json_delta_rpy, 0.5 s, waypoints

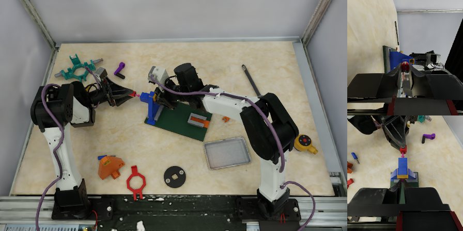R 369 57 104, 31 80 -51, 94 -34 3, 7. L 414 168 93, 40 -91 2, -1 2 100, 22. Camera -167 -35 953, 49 4 -87, 1 -100 -4

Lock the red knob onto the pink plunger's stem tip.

{"right": {"position": {"x": -0.6, "y": 1.0, "z": 1.7}, "rotation": {"roll": 0.3, "pitch": -0.1, "yaw": 0.3}, "grip": 0.00}, "left": {"position": {"x": -5.6, "y": -13.3, "z": 1.0}, "rotation": {"roll": 0.0, "pitch": 0.2, "yaw": 0.1}, "grip": 0.00}}
